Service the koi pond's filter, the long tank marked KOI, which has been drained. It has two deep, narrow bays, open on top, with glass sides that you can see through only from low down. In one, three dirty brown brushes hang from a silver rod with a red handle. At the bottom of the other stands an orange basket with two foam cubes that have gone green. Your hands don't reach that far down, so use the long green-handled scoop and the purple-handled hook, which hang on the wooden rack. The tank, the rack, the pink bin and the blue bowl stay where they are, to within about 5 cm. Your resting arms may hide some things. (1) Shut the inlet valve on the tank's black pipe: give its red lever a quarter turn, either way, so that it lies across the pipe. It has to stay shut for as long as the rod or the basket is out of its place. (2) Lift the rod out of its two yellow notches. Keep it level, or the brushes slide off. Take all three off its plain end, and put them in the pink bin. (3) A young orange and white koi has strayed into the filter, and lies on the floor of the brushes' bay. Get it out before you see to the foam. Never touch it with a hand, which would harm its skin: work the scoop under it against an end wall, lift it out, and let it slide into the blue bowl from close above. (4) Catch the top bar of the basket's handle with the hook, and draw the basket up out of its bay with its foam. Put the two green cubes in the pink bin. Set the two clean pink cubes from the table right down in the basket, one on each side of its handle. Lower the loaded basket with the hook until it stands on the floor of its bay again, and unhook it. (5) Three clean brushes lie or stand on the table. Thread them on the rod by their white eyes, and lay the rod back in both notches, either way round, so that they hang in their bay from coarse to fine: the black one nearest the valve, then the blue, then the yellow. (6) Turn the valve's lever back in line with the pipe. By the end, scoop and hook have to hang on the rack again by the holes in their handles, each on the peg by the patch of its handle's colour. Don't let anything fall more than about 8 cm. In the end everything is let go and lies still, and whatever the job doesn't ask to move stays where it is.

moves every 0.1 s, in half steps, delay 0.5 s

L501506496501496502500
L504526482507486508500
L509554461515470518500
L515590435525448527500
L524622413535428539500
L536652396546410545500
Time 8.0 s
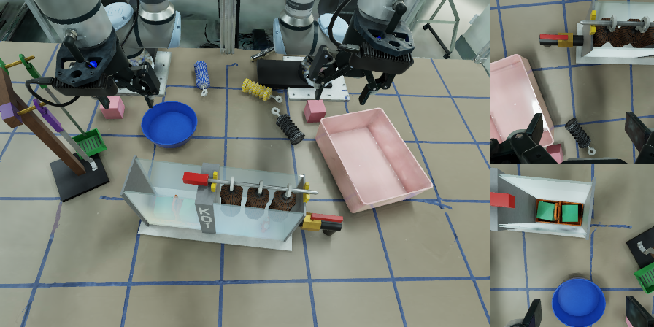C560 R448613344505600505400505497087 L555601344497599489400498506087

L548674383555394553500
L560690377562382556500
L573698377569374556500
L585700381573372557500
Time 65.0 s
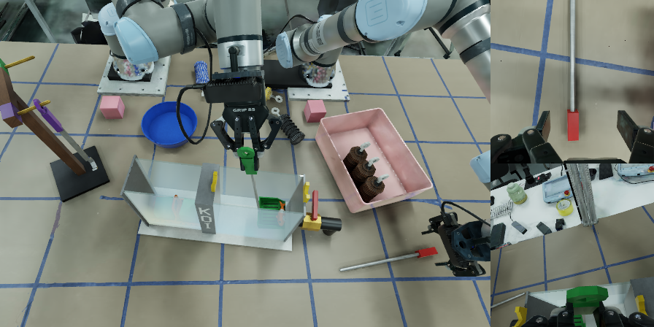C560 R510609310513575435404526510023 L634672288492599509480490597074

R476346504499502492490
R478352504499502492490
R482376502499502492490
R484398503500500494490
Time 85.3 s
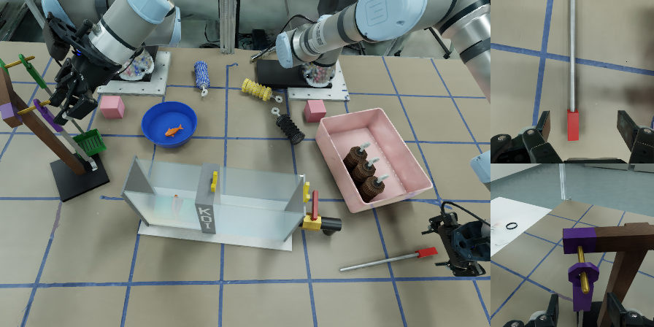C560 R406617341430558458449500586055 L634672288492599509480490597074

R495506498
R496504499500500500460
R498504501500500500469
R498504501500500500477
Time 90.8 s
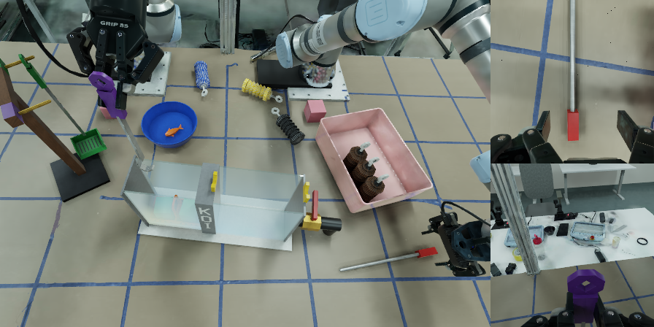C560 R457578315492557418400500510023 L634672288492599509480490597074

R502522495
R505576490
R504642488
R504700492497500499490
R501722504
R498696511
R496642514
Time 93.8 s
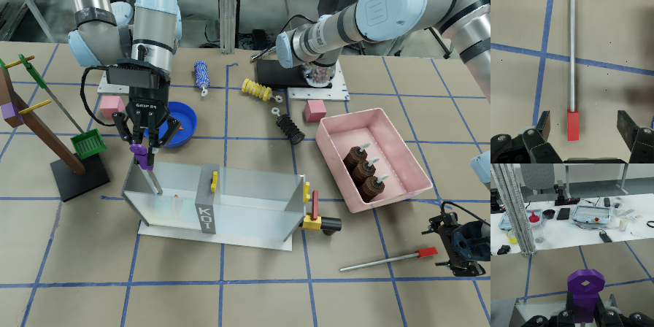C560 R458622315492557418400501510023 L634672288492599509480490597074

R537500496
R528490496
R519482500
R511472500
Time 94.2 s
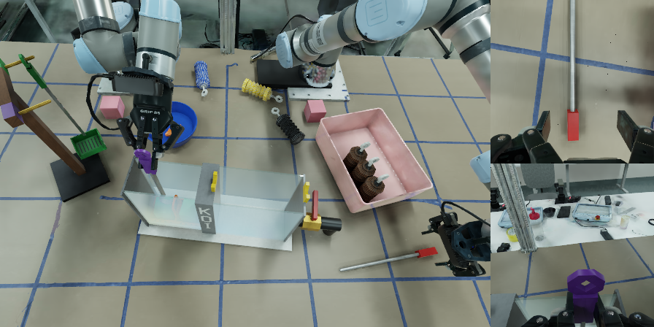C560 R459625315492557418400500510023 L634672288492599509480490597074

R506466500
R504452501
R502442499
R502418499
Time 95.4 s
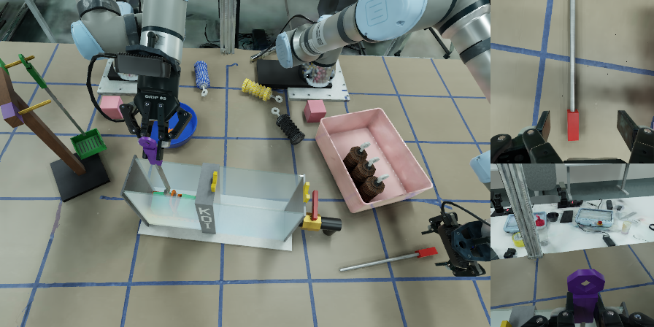C560 R464609314492557418400500510023 L634672288492599509480490597074

R501354502
R499354504
R499354504
R499358504
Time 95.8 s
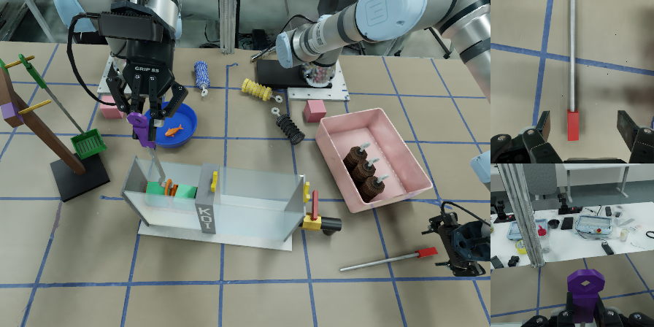C560 R464593314492557418400500510023 L634672288492599509480490597074

R499360504
R499380504
R501400504
R501430502
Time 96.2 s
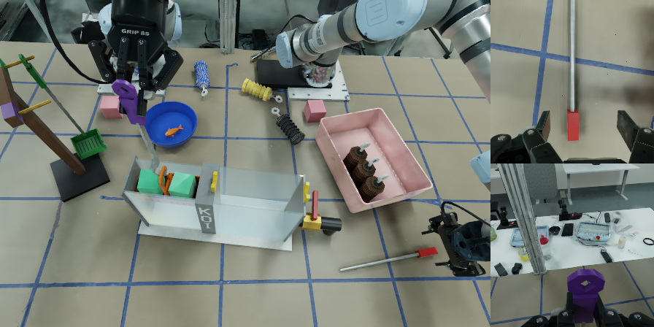C560 R464574314492557418400500510023 L634672288492599509480490597074

R501454502
R501474502
R501486502
R501492502
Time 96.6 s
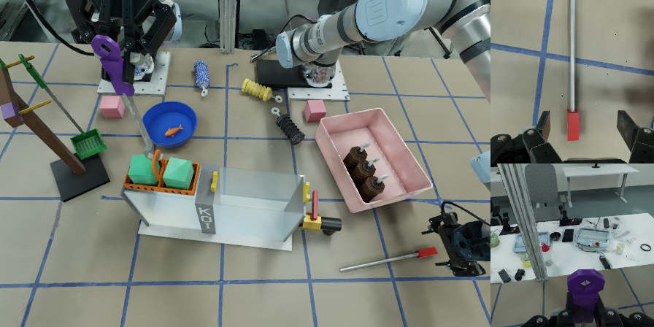C560 R464561314492557418400500510023 L634672288492599509480490597074

R501496502
hold
hold
hold
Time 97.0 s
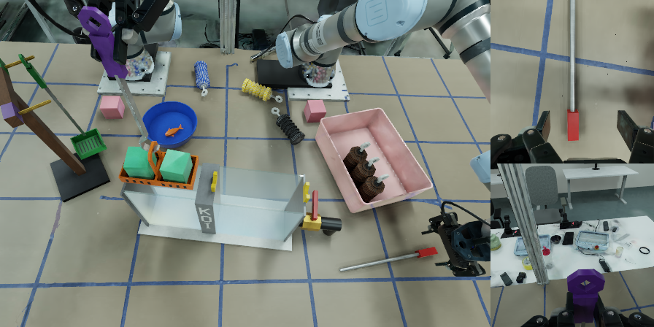C560 R464556314492557418400501510023 L634672288492599509480490597074

R503496520500496500490
R509496569500486500490
R517500632500474500490
R523510687500462500490
R525518710500456500490
R522522687500462500490
R516520636500472500490
R511514585500482500490
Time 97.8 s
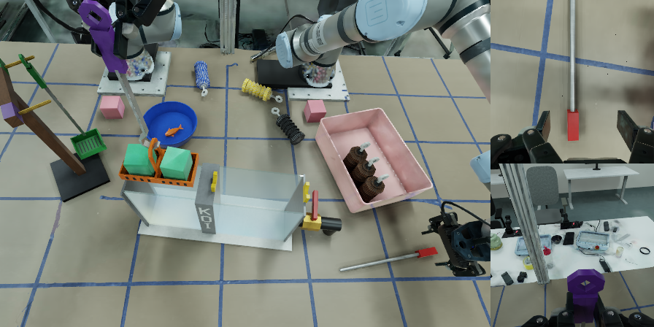C560 R465555318495557418400501507023 L634672288492599509480490597074

R506510547500490500490
R504506522
R501504510
R501502504
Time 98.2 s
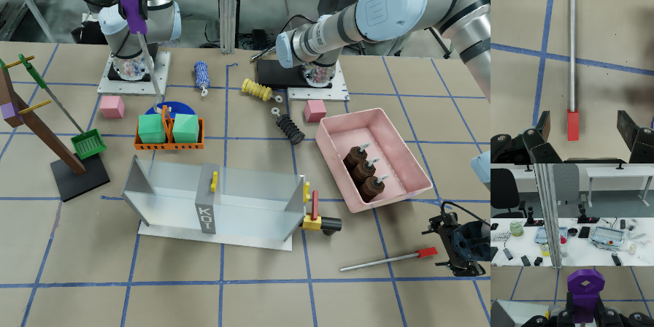C560 R467556341508557418400501491023 L634672288492599509480490597074

hold
hold
hold
R511510500500498500490
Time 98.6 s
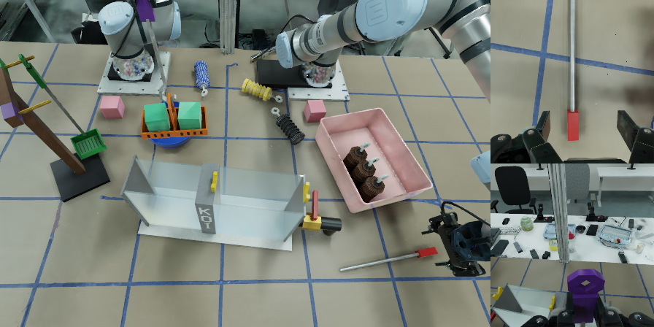C560 R468558347511557418401501487023 L634672288492599509480490597074

R537536497500490500490
R579574495500480500490
R625622500498468501490
R668664513498456501490
R698700538498448501490
R662664538498458501490
R667678564498454501490
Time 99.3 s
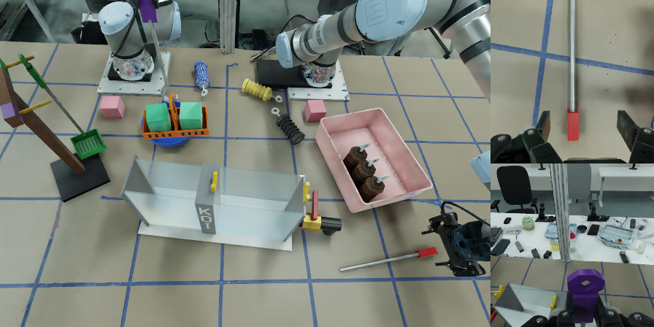C560 R470560347513557419401501484023 L634672288492599509480490597074

R665684588497452499490
R629646577498462501490
R628654597497458499490
R614646608497460499490
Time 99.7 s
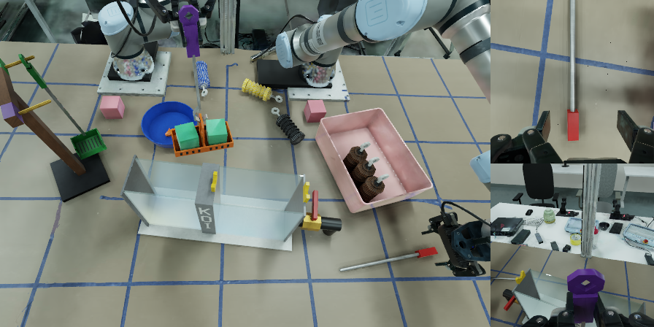C560 R490579348527556422406500467023 L634672288492599509480490597074

R602636610497462499490
R581612597498468501490
R552576571498478501490
R531546544498486501490
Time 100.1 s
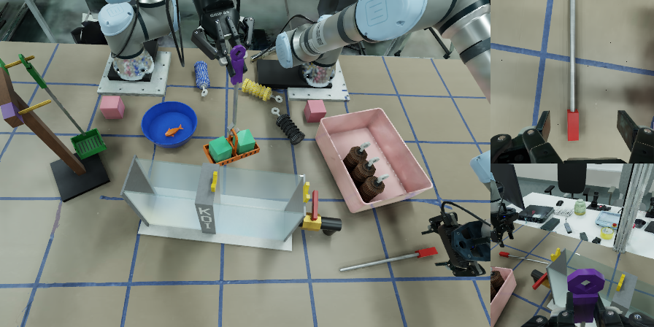C560 R508599357541555427413500451023 L634672288492599509480490597074

R515524524500494500490
R508512512
R504506505
R501504502
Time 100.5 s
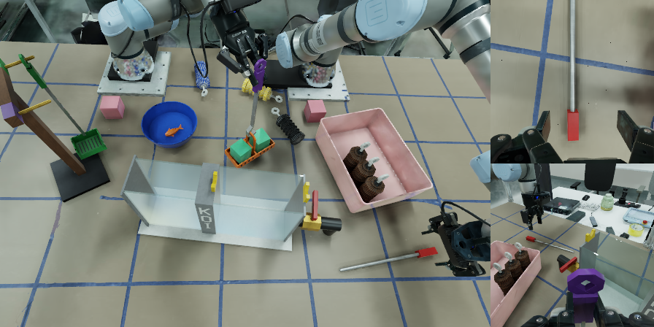C560 R519614369551555434421500439023 L634672288492599509480490597074

hold
hold
hold
hold
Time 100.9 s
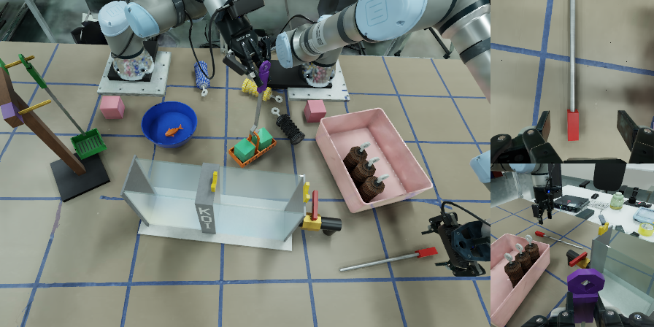C560 R521616372553554435423499436023 L634672288492599509480490597074

R500512500
R500522500
R500530500
R500536500
R500538500
R500538500
R500538500
R500540500
R494532494
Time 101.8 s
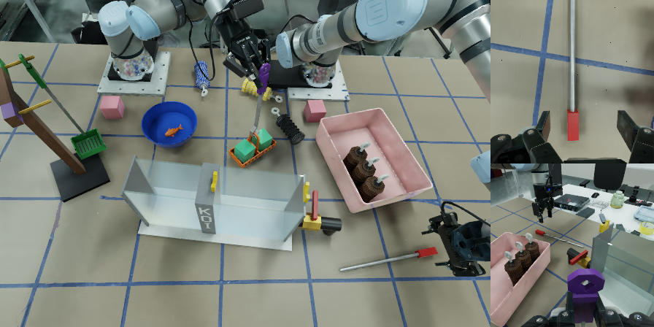C560 R521619372553555435423500437023 L634672288492599509480490597074

R488526489
R481516483
R476510479
R475506477
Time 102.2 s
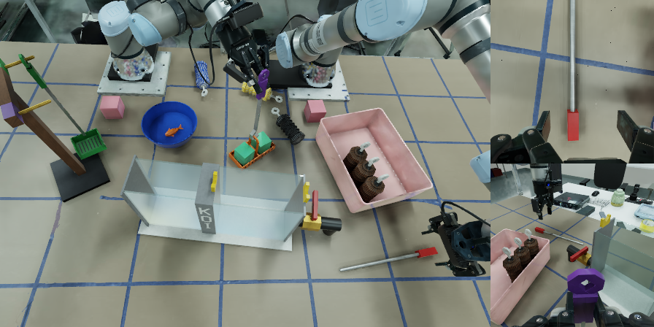C560 R521624372553554435423500437023 L634672288492599509480490597074

R473502478
R479500484
R485498488
R492484494
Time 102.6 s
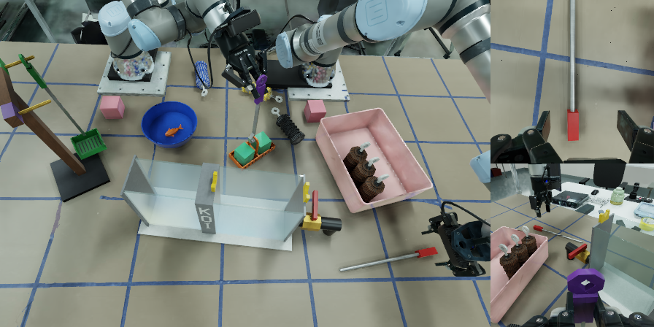C560 R520626371553555435423500437023 L634672288492599509480490597074

R497468497
R497432499
R499400498
R500382500
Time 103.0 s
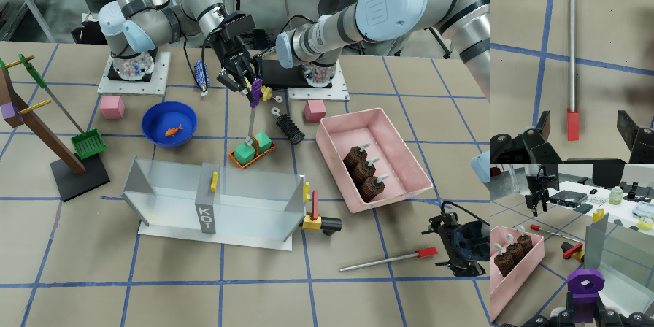C560 R517627368553555435423500437023 L634672288492599509480490597074

R500376500
R500392500
R500410500
R501438502
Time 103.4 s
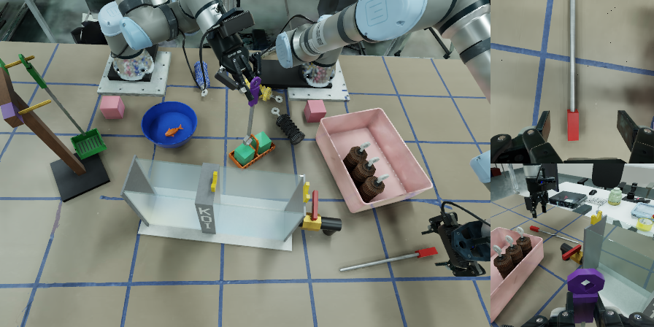C560 R516622368553555435423500437023 L634672288492599509480490597074

R501462502
R501478502
R501488502
R500494500
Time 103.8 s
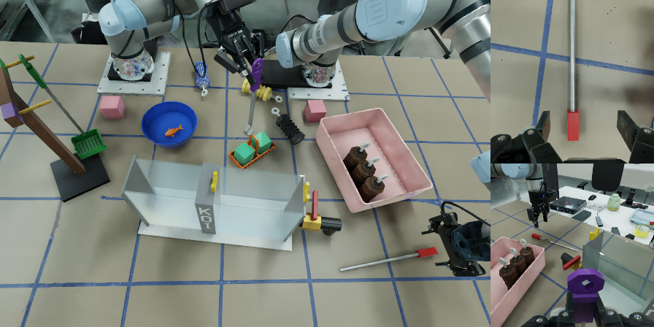C560 R516609368553555435423500437023 L634672288492599509480490597074

R500496500
hold
hold
R488488483500502500490
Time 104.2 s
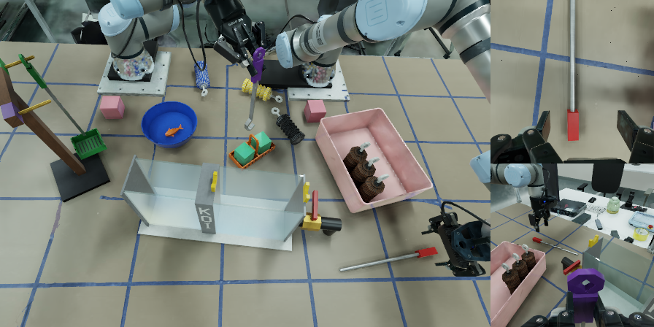C560 R516604368553555435423500437023 L634672288492599509480490597074

R452462436500514500490
R395424372500530500490
R323382310500548500490
R341396333500542500490
R281366312500554500490
R329398365500540500490
R272370353500552500490
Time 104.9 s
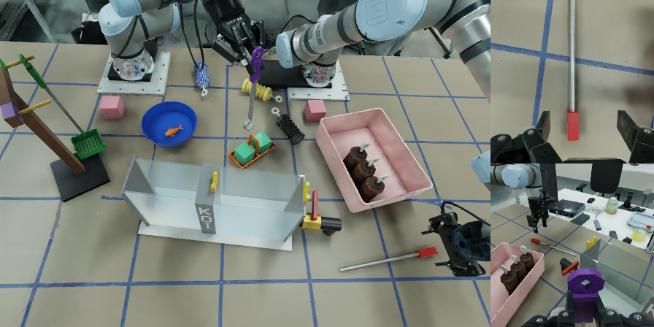C560 R511600361549555432419500441023 L634672288492599509480490597074

R322400393500540500490
R270376390500548500490
R322404423500538500490
R287388427500544500490
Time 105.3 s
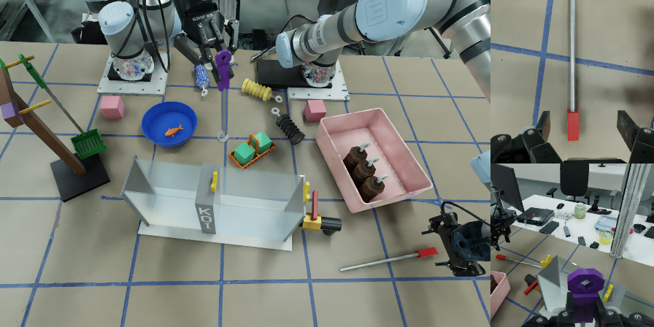C560 R491588342537555425410500456023 L634672288492599509480490597074

R285388442500544500490
R308400455500538500490
R358426471500528500490
R412454486500518500490
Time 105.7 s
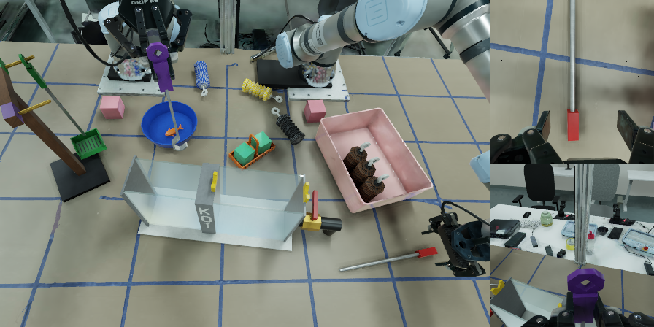C560 R467574327522555419404500473023 L634672288492599509480490597074

R453476493500508500490
R478488497
R489494500
R496498499
